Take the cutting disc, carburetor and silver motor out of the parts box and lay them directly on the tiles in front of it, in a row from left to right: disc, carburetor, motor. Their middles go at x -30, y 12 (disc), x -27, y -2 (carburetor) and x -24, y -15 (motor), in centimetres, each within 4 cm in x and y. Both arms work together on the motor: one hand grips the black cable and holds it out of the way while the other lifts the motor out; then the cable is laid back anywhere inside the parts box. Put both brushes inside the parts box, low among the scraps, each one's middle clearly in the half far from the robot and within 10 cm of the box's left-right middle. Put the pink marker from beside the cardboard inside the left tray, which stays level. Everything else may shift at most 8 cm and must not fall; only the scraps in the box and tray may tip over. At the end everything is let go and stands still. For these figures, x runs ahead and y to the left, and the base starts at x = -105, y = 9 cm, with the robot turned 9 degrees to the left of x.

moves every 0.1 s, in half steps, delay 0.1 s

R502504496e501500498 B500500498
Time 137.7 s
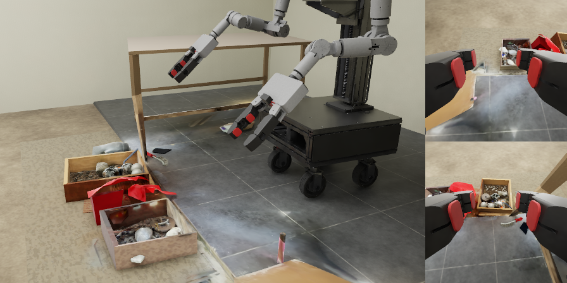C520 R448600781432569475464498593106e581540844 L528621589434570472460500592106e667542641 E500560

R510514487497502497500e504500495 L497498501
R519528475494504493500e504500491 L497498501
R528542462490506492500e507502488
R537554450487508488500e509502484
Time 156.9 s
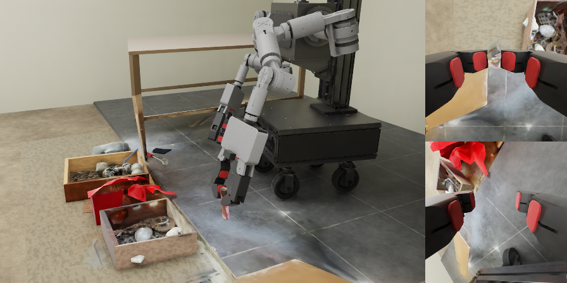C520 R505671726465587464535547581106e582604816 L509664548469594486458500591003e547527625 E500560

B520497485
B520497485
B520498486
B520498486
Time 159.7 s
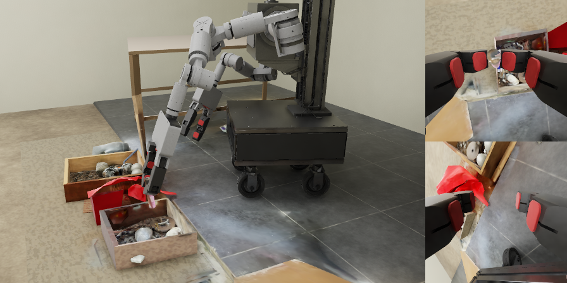C520 R469671743459587471549547573106e561604818 L442664568467594491474500597003e493527637 E500560

B521498485
B521498486
B520498486
B520498486
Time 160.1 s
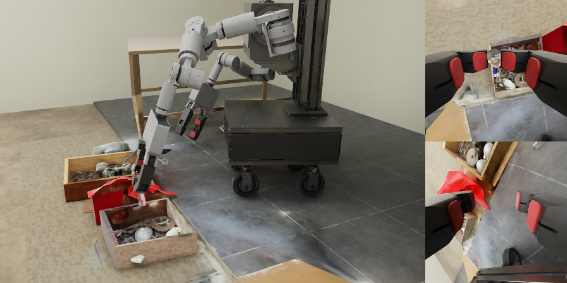C520 R464671746458587472550547572106e558604819 L432664571467594492477500597003e485527639 E500560

B520498486
B520498485
B520498485
B520498485
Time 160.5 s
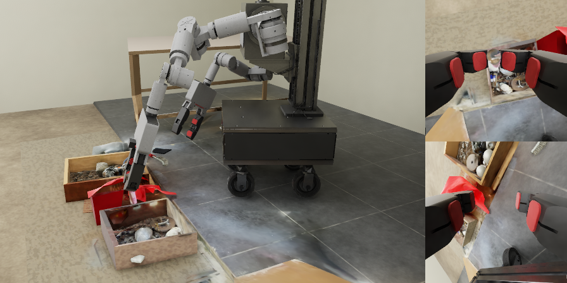C520 R460671749458587473552547571106e555604819 L423664575466594493479500598003e477527642 E500560

B520498486
B520498486
B520498486
B520497485
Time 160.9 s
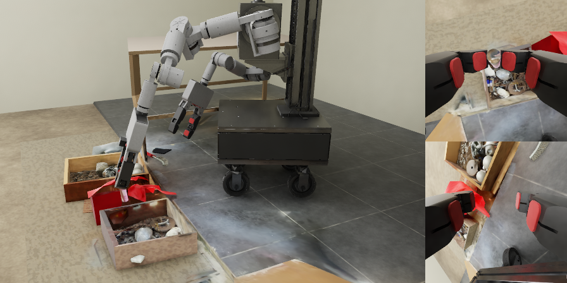C520 R455671752457587474554547569106e552604820 L414664579466594494482500598002e470527645 E500560

B521497485
B521498485
B521498485
B520498486
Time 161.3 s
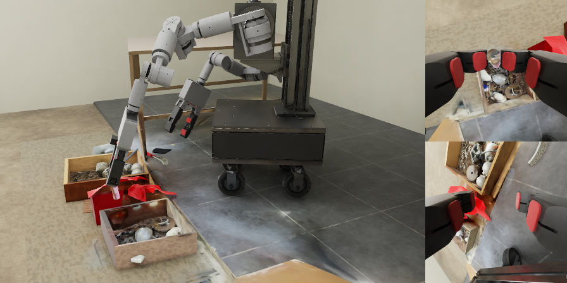C520 R450671756456587475556547568106e550604821 L405664584466594495484500599002e463527648 E500560

B520498486
B520498486
B520498485
B521498485
